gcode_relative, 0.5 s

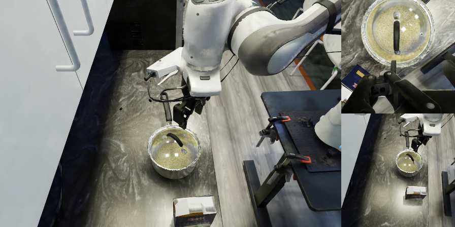R 622 113 228, 6 1 -100, -69 -72 -5, 70. Camera 697 523 739, -3 -65 -76, -100 5 0

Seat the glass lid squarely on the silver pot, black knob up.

G91 G1 X0.1 Y-0.6 Z-0.2 A0.0 B0.0 C0.0 S70.0
